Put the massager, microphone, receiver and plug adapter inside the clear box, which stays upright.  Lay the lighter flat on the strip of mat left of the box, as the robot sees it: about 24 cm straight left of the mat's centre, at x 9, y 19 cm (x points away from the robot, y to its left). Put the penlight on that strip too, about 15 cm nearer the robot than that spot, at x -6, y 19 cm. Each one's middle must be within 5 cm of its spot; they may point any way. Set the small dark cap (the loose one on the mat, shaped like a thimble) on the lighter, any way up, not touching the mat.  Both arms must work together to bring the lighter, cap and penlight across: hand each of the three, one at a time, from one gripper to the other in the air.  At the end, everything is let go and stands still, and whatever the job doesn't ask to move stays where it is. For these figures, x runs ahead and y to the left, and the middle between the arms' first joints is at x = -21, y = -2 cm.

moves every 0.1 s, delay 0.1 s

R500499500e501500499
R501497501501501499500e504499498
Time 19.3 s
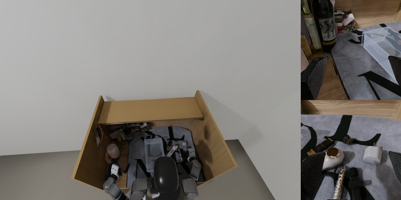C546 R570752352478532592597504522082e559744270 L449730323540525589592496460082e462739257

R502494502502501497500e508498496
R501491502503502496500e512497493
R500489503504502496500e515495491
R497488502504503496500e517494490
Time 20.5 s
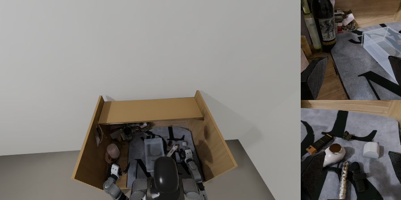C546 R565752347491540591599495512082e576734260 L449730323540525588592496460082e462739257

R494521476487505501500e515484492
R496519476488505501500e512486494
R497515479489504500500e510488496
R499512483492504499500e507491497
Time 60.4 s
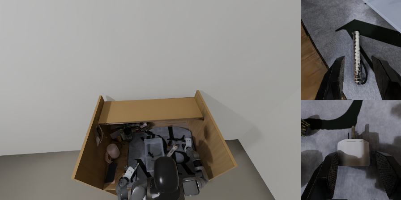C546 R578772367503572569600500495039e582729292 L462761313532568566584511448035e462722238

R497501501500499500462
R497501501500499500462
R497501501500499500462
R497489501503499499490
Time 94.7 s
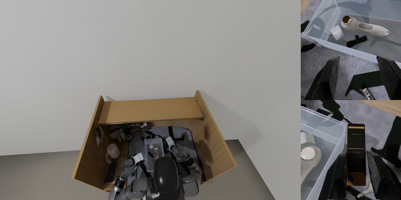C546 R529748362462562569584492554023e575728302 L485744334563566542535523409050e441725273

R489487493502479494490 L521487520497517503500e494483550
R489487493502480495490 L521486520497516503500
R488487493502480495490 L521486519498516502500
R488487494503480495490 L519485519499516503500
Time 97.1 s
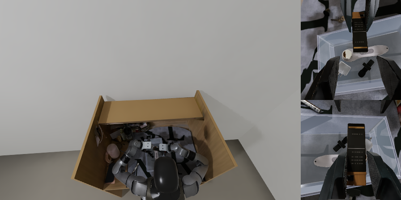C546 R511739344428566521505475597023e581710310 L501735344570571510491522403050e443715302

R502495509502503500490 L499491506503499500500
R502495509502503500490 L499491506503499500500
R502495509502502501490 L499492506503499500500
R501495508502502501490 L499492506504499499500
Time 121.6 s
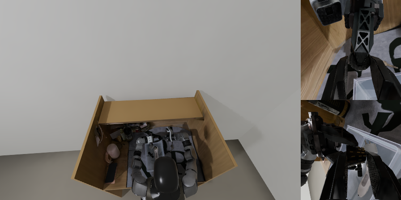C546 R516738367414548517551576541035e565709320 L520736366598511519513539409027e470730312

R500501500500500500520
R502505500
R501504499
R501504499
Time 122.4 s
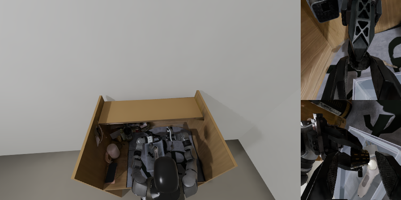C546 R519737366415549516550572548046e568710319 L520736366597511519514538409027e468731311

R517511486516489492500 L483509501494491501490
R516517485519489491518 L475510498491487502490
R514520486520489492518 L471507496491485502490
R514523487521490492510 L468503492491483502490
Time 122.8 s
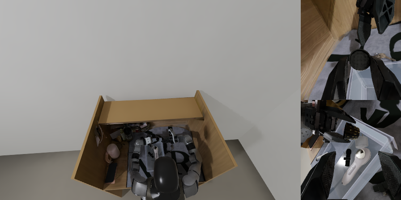C546 R524741361417553516549557566063e575713314 L513741366594517531524531408027e464734305

R516524488521491492500 L467500490491482501490
R518524487521491491500 L465498486490482501490
R520522488522490491500 L463497485490481501490
R520521489521489490500 L461498485490481502490
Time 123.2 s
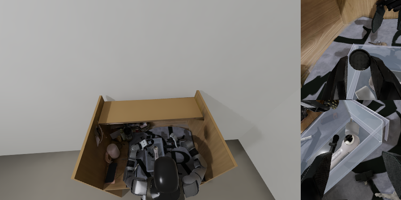C546 R530749356420557521546535582064e581717306 L500743361584524548544520412027e456736293

R516521489520489489500 L462499485490481503490
R509522490518489488500 L461501488490481503490
R504525491517489487500 L462505489489481503490
R499526493514490487500 L463510491488481504490
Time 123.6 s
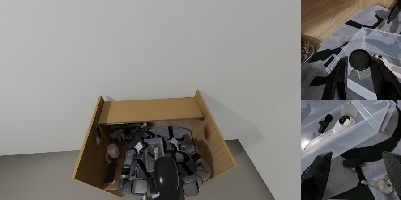C546 R533756353425562523537510593064e584718301 L487744357571534562562512422027e450735283

R497529493512492488500 L464514492487481504490
R497527493508494490500 L466520494486482505490
R499524493506496492500 L468526495485482505490
R502516496503498495500 L471531496485483505490e503503496
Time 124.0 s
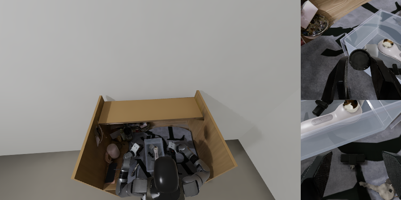C546 R531763350430567524528496596064e584720300 L477749356555547569576505436027e449735279

R502510497501499497500 L473534495485484505490e505505497
R503506499 L475533495486485506490
R504505499 L476530495488487506490
R503505499 L482523494490490504490
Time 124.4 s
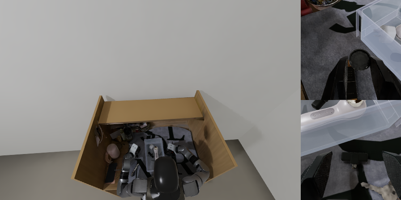C546 R531765350431568523527494596064e583721300 L470759355542560568586499448027e450736279

R503504499 L485518494492492503490
R503504499 L489511495495495503490
R503504499 L492508496497497502490
R503504499 L494505497498498502490
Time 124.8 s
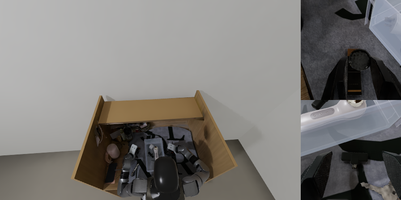C546 R531765350430568523527494596064e583721300 L468763355537564567588498453027e451736279

R503504499 L494504497
R504505499 L494504497
R504505499 L494504497
R504505499 L495503497
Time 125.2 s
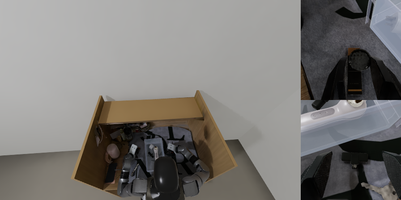C546 R531765350431568523527494596064e583721300 L468763355537565567588498453027e451736279

R504504500 L495503497
R504504500 L495503497
R504505500 L495503497
R503504500 L495503497
R503504500 L495503497
R503504499 L495503497
R503504499 L496502498
R503504499 L498501499
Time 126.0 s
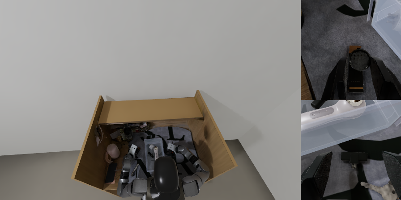C546 R531765350431568524527494596064e583721300 L467764354535565567589499454027e451736279

R503504499 L498500499
R503504499 L498500499
R503504499 L498500499
R502503499
R502502499
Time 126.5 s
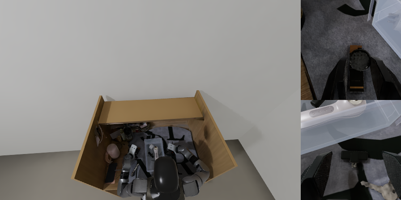C546 R531766350431569523527494596064e583721300 L467764354535566567589499454027e450736279

hold
hold
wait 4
L500507500
L500514500
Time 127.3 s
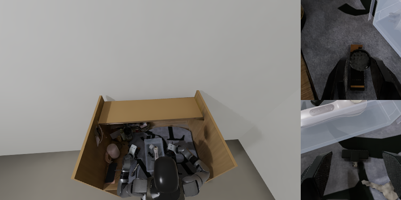C546 R531766349431569524527494596064e584721300 L466765354535566567589499454027e451736278

L500515500
L502511500
L502507500
L502505500
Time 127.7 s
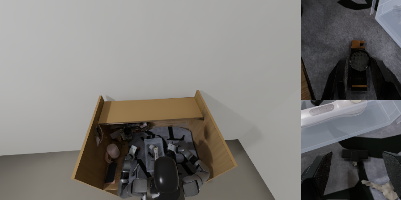C546 R531766350431569524527494596064e584721300 L466768354535566567589500454027e451737278

L501505500
L502505500
L502504500500499499524
L502503499500499499524
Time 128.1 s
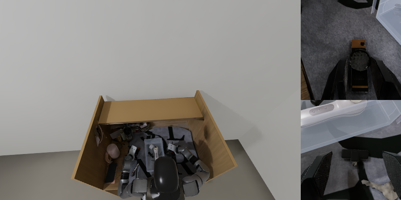C546 R531766350431569524527494596064e584721300 L466768354534565567589500454030e451737277

L502503499499499499519
L502502500
L502501500
L503500501
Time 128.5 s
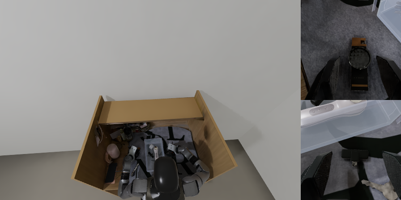C546 R532766350431569524527494596064e584721300 L466769354534566567590499455049e452737277

L503500501
L502490499504501500500
L501480496506501500500
L499469494510500501500
L498462494511500501500
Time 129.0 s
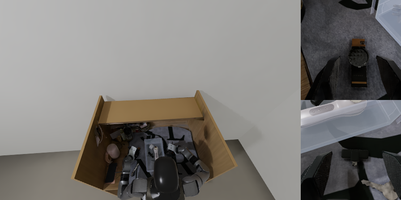C546 R532766350431569524527494596064e584721300 L465764352533563570589503455049e451737274

L499466495510500501500
L499472496508501500500
L500485497504501500500
L501493498
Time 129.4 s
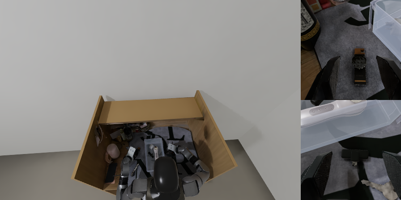C546 R532766350431569524527494596064e584721300 L464754351532556577589509456049e450736271

L502499499
hold
hold
hold
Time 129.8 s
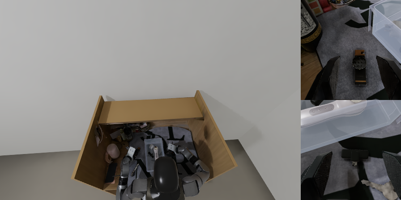C546 R532766350431569524527494596064e583722300 L464754351532556577589509456049e450735271

hold
R497511501497501500500
R494521502494501499500
R495523502494501498500
R498517501496500498500
R499510500
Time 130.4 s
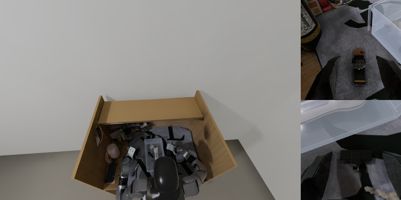C546 R530773350433571521530500596064e580724302 L464754351532556576589509456049e450735271

R498506500
R498502500500499500460
R498502500499499499460
R499502500499499499460
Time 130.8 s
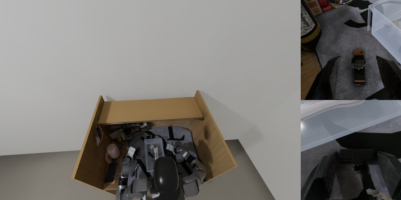C546 R530773350432571520529500596042e579724302 L464754351532556576589509456049e450735271

R500502500499499499460
R500502499500499499460
R500502499500500499460
R499491499503500500490
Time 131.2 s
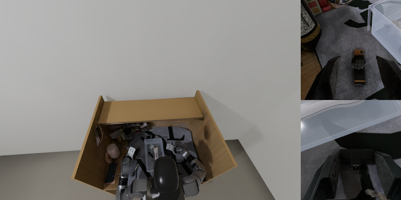C546 R530773351433571520528500596042e580724302 L464754351532556576589509456049e450735271

R499479499506500501490
R497472498507499503490
R495471499507499504490
R495481499504499503490
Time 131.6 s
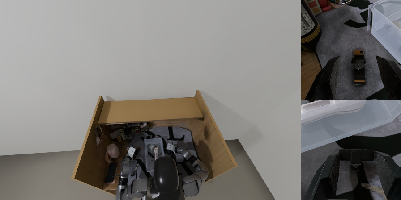C546 R530765350432569526528492596042e583722301 L464754351532556576589509456049e450735271

R496491499
R497497499
R498498500
R498499500
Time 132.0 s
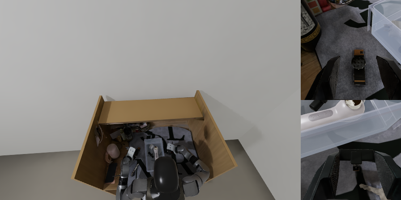C546 R530764350432568526528491596042e583721300 L464754351532556576589509456049e450735271

hold
hold
R498499500
R498498500
R498498500
R499499500
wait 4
R498499500
R499499500
hold
R505484497499497499490
R512470495498495497490
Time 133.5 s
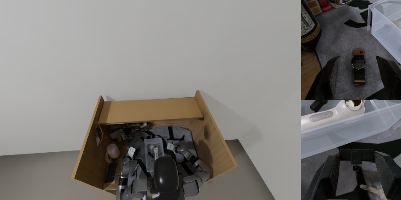C546 R530763350432568525527492596042e584719301 L464754351533556576589509456049e450735271

R499459487496491495490
R482456480495489494490
R469474477495490494490
R467494478495492493490
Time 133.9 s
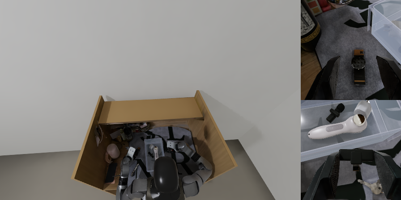C546 R526748346433573515515493599042e584713305 L464754351533556576589509456049e450735271

R464507479495493493490
R467512482497495493490
R470517482498496493490
R471519483498496493490
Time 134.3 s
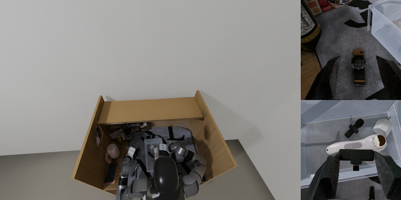C546 R511751338437578506505497600042e577714312 L464754351533556576589509456049e450735271

R482513490499497495490
R484515490499497494490
R481519488500497493490
R473523484500495493490
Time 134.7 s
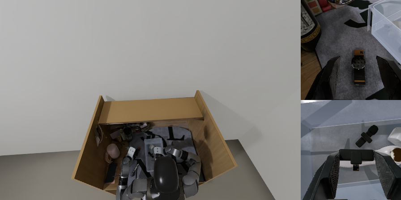C546 R504755333440580500500500600042e570717315 L464754351533556576589509456049e450735271

R485518491501497494490
R489519492501498494490
R490520491501497494490
R486521488501496494490
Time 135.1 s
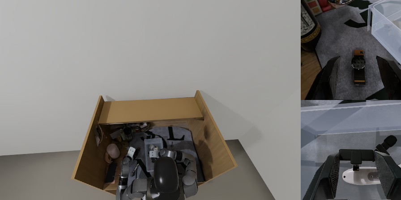C546 R497762328445583497496501600042e562720316 L464754351533556576589509456049e450735271

R491520491501497494490
R493515495502498495490
R496514496501498497490
R499513498501499497490
